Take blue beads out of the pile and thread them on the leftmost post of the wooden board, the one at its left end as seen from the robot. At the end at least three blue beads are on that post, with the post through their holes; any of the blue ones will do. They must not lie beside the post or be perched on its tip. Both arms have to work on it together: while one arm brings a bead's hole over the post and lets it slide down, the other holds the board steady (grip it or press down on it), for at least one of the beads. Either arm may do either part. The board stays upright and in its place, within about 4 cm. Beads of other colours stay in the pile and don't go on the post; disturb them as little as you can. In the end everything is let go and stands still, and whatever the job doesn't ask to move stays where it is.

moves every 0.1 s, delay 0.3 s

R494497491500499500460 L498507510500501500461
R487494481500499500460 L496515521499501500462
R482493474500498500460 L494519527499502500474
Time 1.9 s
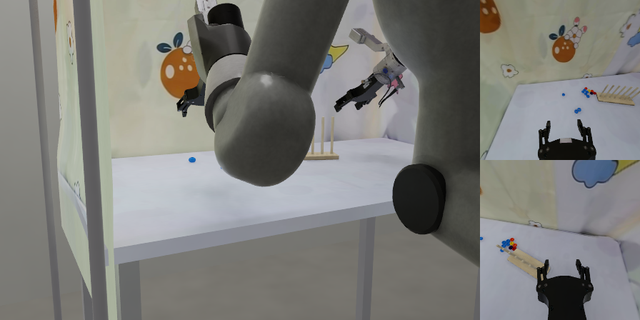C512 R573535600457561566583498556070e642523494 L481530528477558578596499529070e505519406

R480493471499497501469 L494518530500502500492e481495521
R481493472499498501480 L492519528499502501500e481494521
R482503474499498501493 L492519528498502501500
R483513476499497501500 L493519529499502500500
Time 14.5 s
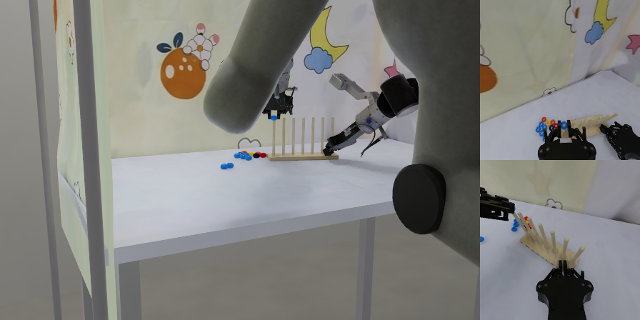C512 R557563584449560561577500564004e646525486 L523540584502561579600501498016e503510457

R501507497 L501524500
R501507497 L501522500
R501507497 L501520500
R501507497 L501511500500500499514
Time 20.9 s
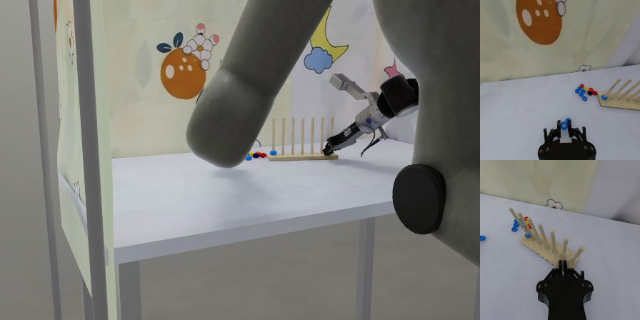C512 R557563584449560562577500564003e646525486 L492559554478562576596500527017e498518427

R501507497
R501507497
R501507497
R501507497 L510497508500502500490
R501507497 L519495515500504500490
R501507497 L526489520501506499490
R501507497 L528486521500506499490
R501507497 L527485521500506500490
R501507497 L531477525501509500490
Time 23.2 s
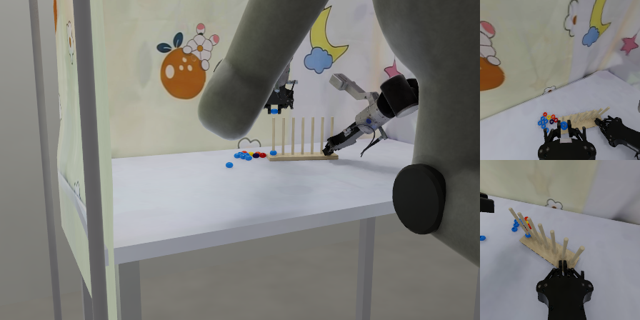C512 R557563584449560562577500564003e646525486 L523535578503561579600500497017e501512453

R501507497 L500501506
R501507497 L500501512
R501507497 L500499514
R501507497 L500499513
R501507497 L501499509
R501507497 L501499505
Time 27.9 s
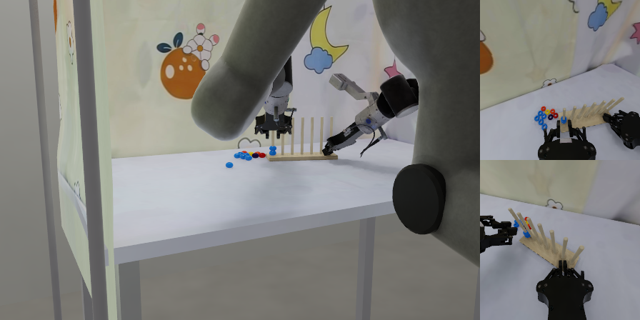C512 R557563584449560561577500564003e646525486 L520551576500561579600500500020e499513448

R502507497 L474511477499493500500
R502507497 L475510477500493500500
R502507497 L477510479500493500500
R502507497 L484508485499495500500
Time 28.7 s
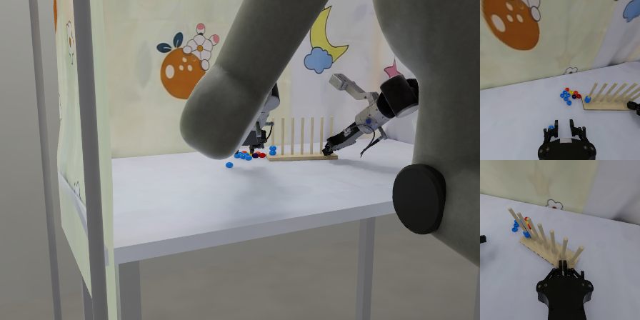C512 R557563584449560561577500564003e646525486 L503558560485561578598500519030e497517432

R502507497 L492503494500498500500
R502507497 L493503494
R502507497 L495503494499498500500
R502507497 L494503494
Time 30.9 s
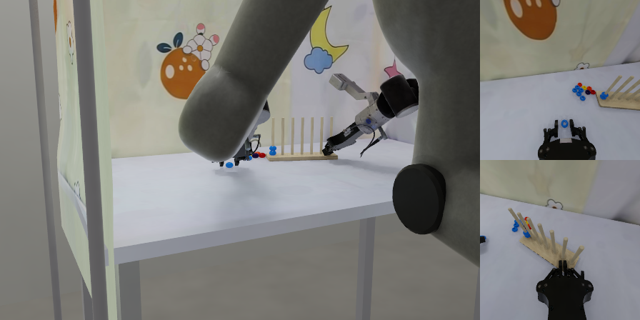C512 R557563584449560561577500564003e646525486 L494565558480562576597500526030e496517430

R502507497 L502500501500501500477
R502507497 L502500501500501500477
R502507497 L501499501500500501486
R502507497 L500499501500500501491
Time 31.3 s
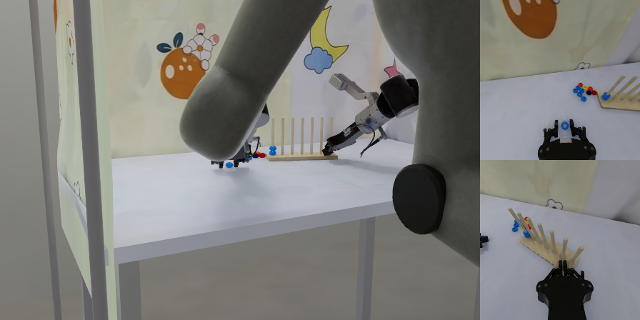C512 R557563584449560561577500564003e646525486 L495566559480562576597499525022e497517431

R502507497 L501499501500500500491
R502507497 L501499501500500500491
R502507497 L500496500
R502507497 L500492500
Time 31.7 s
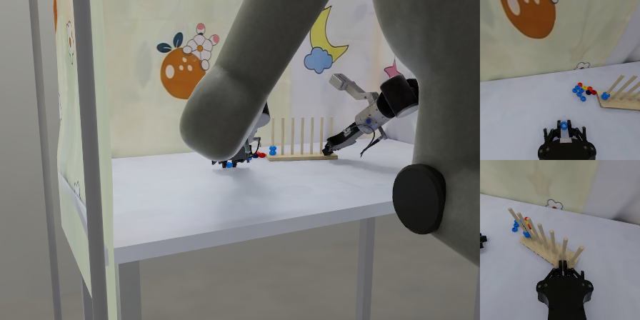C512 R557563584449560561577500564003e646525486 L495566559480562576597500525017e497517431

R502507497 L500484501
R502507497 L499479500
R502507497 L498484501
R502507497 L498494501
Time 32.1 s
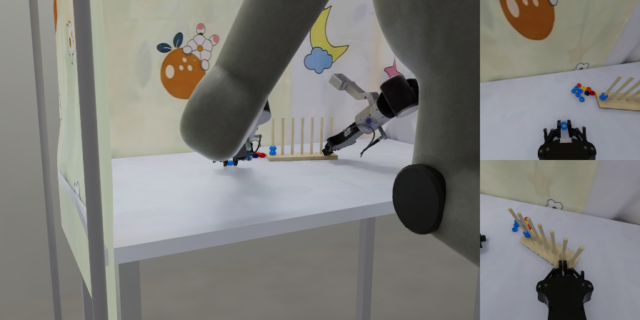C512 R557563584449560561577500564003e646525486 L495563559480562576597500525017e497517431

R502507497
R502507497
R502507497
R502507497
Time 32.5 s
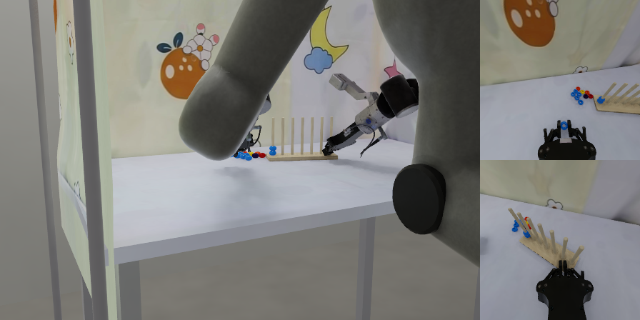C512 R557563584449560561577500564003e646525486 L495559559480562576597500525017e496516432

R502507497
R502507497
R502507497
R502507497
R502507497 L508493505500502500490
R502507497 L515487510500504500490
R502507497 L526478518501506499490
R502507497 L533474521501508499490
R502507497 L537470524501509500490
R502507497 L537470524500509500490
R502507497 L536470524501508500490
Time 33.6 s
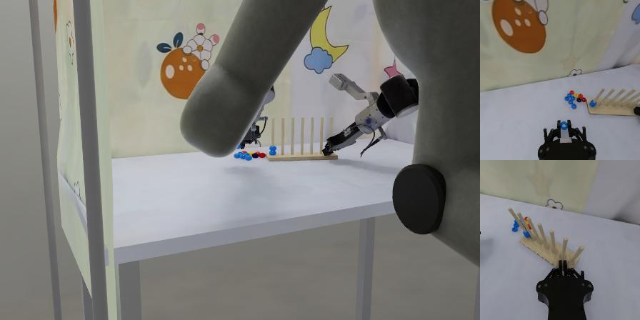C512 R557563584449560561577500564003e646525486 L501553564485562577598500519017e497516436

R502507497 L534471524501508500490
R502507497 L529478519500507500490
R502507497 L523481516500505500490
R502507497 L513492508
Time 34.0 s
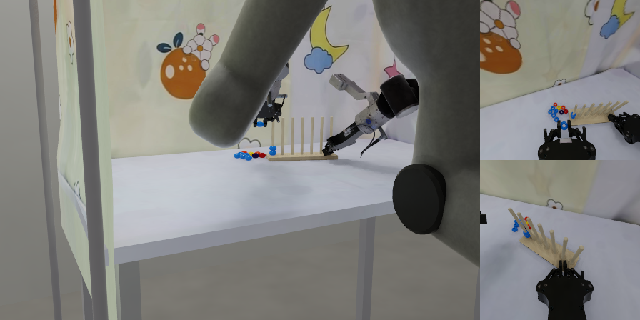C512 R557563584449560561577500564003e646525486 L517540574495562579600500506017e499513447

R502507497 L505497503
R502507497 L501502499
R502507497 L501502499
R502507497 L502502500
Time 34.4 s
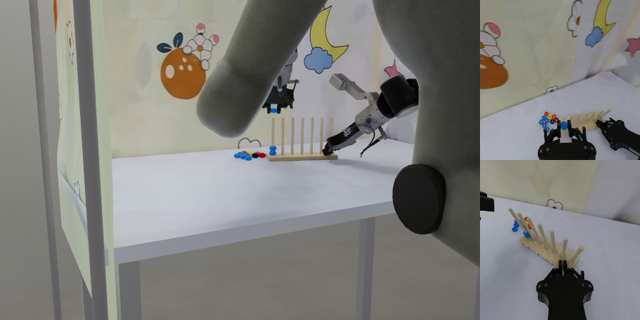C512 R557563584449560561577500564003e646525486 L523535578499561579600500501017e501511453

R502507497 L502502500
R502507497 L501501500
R502507497
R502507497
R502507497 L500501505
R502507497 L500502511
R502507497 L499500514
R502507497 L499500512
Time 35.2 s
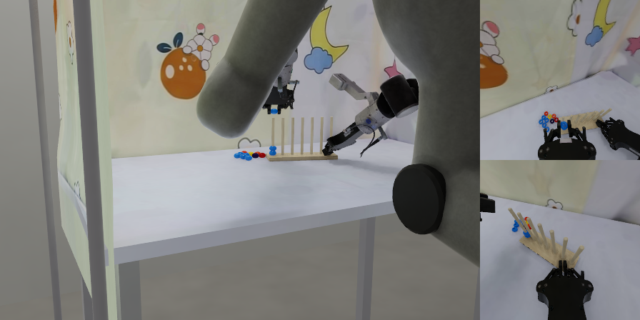C512 R557563584449560561577500564003e646525486 L523536579499562578600500501017e501511454

R502507497 L499499507
R502507497 L500500504
R502507497 L500502503e494495502
R502507497 L500503502e493496501
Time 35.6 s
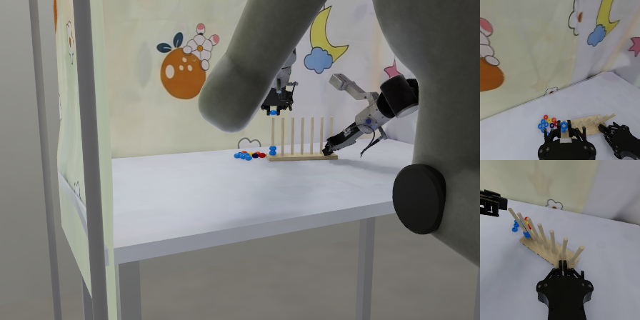C512 R557563584449560561577500564003e646525486 L522537583499562578600500501017e501509457

R502507497 L496502501
R502507497 L498503500
R502507497 L498503500
R502507497 L498503500
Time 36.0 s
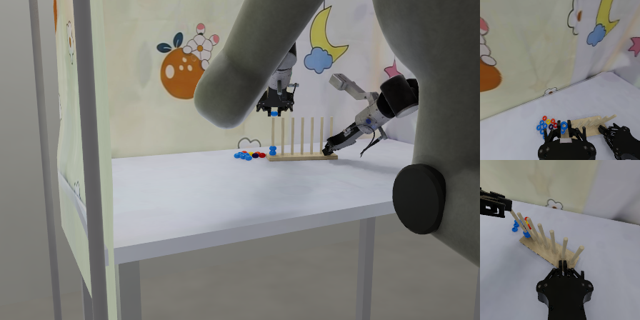C512 R557563584449560561577500564003e646525486 L523538583499562579600500501017e500508458

R502507497 L498503500
R502507497 L499504500
R502507497 L499505500
R502507497 L499504500
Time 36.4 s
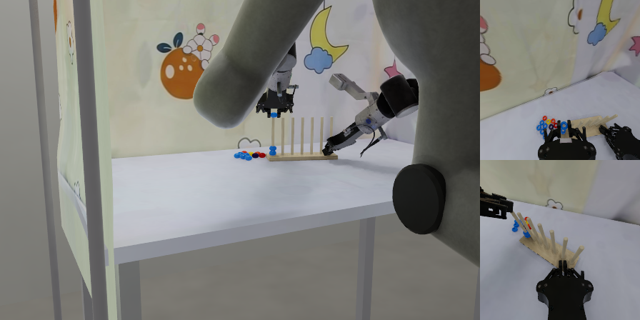C512 R557563584449560561577500564003e646525486 L523538584499562579600500501017e500508458

R502507497 L499503499
R502507497 L500503499
R502507497 L500503499
R502507497 L500502499
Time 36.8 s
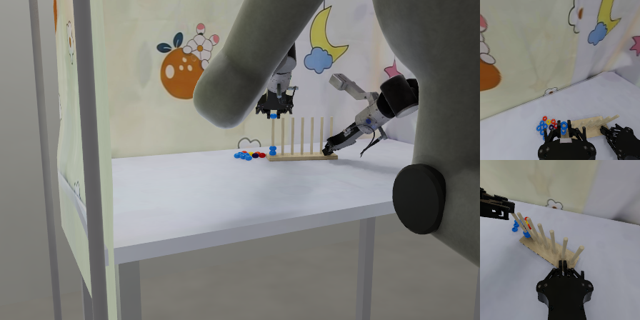C512 R557563584449560561577500564003e646525486 L523539584499561579600500501017e500508458

R502507497 L499502499
R502507497 L499502499
R502507497 L500502499
R502507497
R502507497
R502507497
R502507497
R502507497 L500505501
R502507497 L500509501
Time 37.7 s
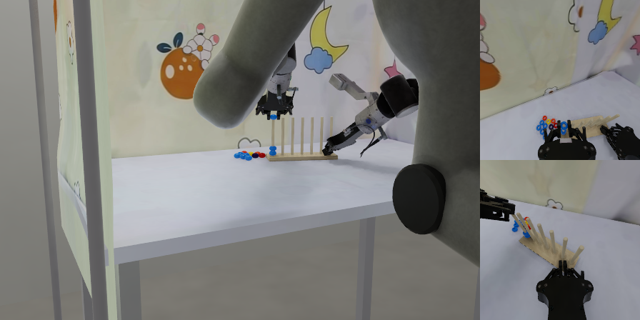C512 R557563584449560561577500564003e646525486 L523540584499562579600500501017e500509458

R502507497 L500515501
R502507497 L500518501
R502507497 L500519500
R502507497 L501517500
R502507497 L501509501501500499514
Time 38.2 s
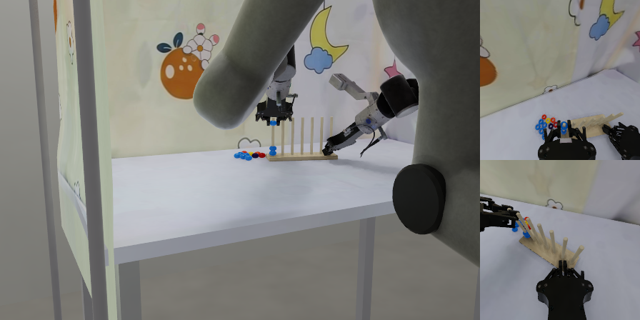C512 R557563584449560561577500564003e646525486 L523546584499562579600500501017e501509457

R502507497 L501502501
R502507497 L500497502
R502507497 L501497501500500500492
R502507497 L501497501500500500490
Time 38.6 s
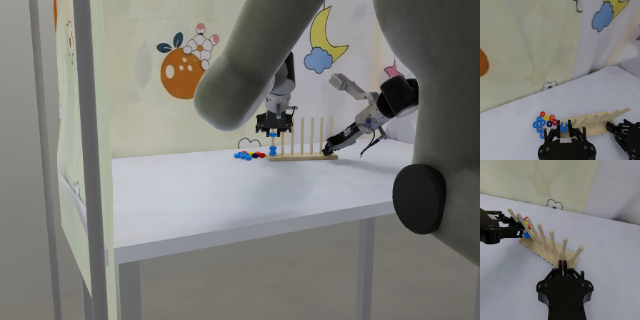C512 R557563584449560561577500564003e646525486 L523551584499562579600500501028e501510457

R502507497 L501497502501500500494
R502507497 L501497502
R502507497 L501498501
R502507497
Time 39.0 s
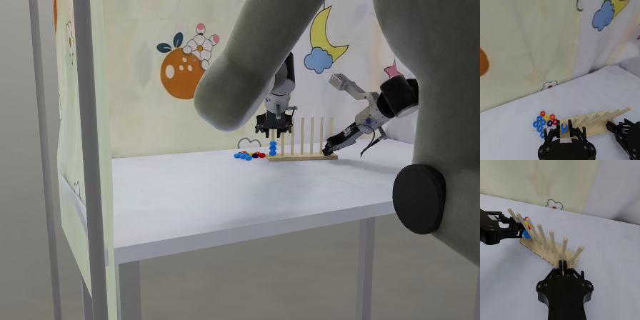C512 R557563584449560561577500564003e646525486 L523551584499562579600500501020e501510457

R502507497
R502507497 L499496491
R502507497 L500494482
R502507497 L498493477
R502507497 L499489476
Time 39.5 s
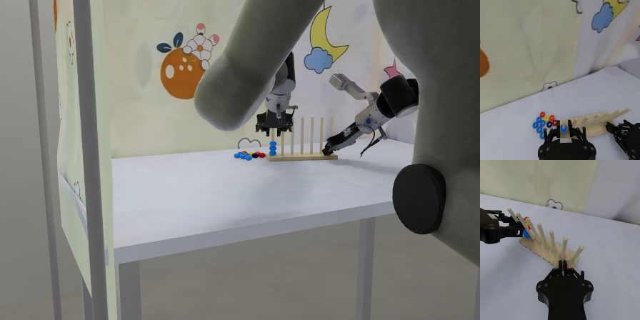C512 R557563584449560561577500564003e646525486 L523549583499561579600500501020e500510455

R504500496 L499479478500500500540
R505493494 L499474479500500500540
R504493496 L499483488500500499536
R508487494 L499489491500500499517
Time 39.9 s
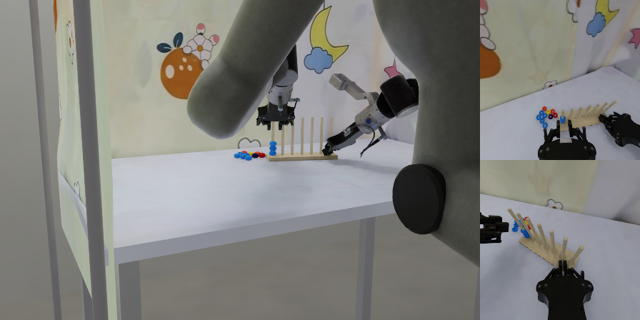C512 R557563583449561561576500564003e646525485 L523543574499561579600501501033e498512449

R513482488 L499487488499500500507
R513480487 L499491492
R511482489 L499498497
R510483492 L498503498
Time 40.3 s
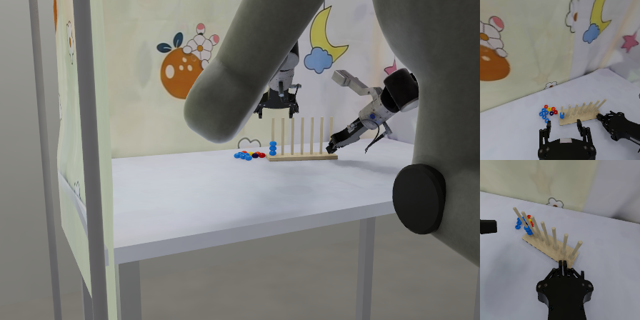C512 R560559579449562560576500565003e648525483 L523535569499562579600500501068e497513447

R508486494 L499503499e492495500
R505490497 L499503499e491494500
R504491498500500500540 L497501500
R504491498500500500540
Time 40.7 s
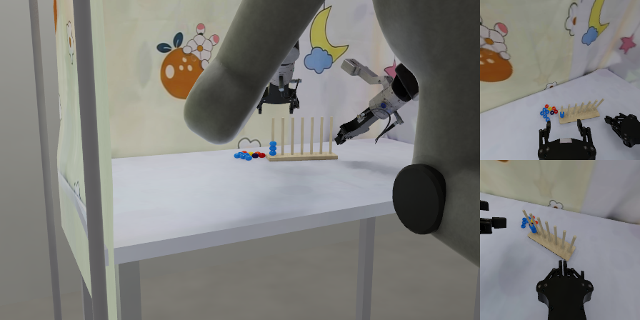C512 R564553575449562560576500565003e652525479 L524535568500562579600499500068e497513446

R504491499501500501540
R504492498501500501535
R504491498500500500523
R503491498500500500511 Le492495501
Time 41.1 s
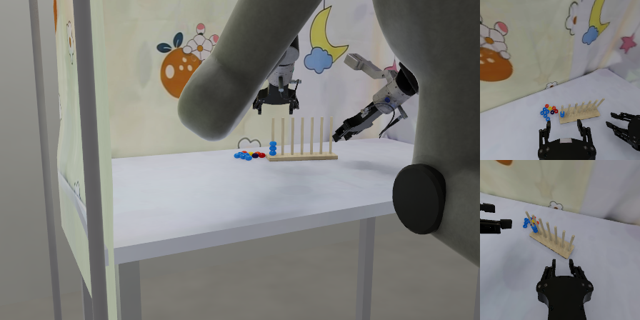C512 R565551573449562560576500565046e653525478 L523535569500562579600500500068e495512446

R502492500e506498504 Le492494502
R501496501e506498504 L498499500
R500497501
R499497501
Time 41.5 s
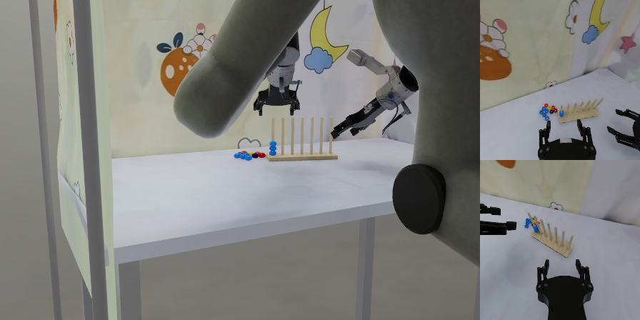C512 R566549572449562560576500565069e654524478 L523535569499562579600500501068e494511446

R499497501
R499497501
R499497501
R499498501
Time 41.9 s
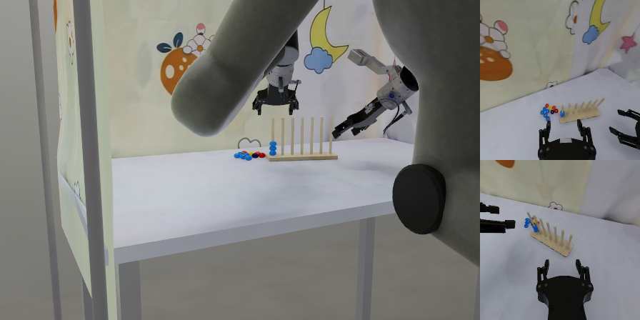C512 R567549572449562560576500565069e656524479 L523535568499562579600500501068e493511446

hold
hold
hold
hold
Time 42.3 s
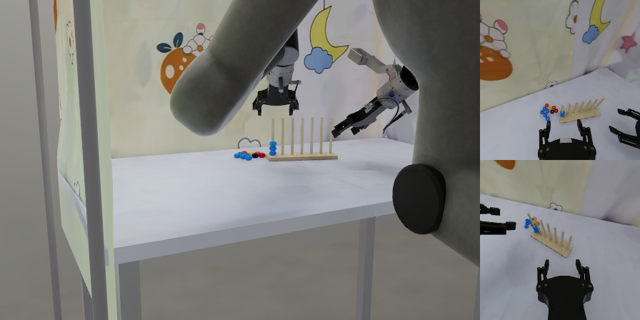C512 R566548572449562560576500565069e655524479 L523535568499562579600500501068e493510446

hold
hold
hold
hold
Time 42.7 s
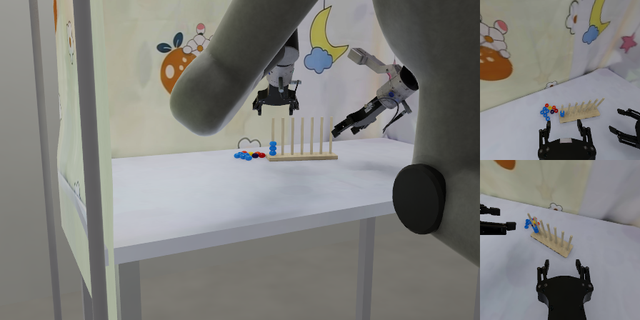C512 R566548572449562560576500565069e655524479 L523535568499562579600500501068e493510446

hold
hold
hold
hold
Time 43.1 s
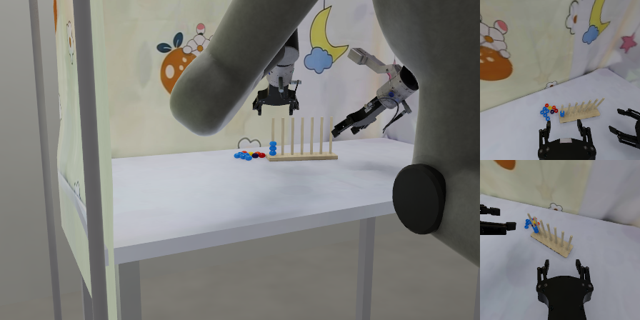C512 R566548572449562560576500565069e655524479 L523535568499562579600500501068e493510446

hold
hold
hold
hold
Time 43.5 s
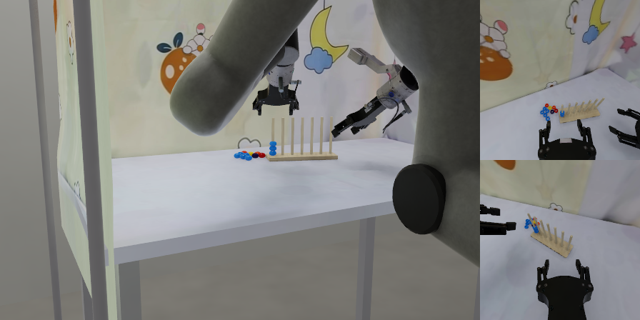C512 R566548572449562560576500565069e655524479 L523535568499562579600500501068e493510446

done
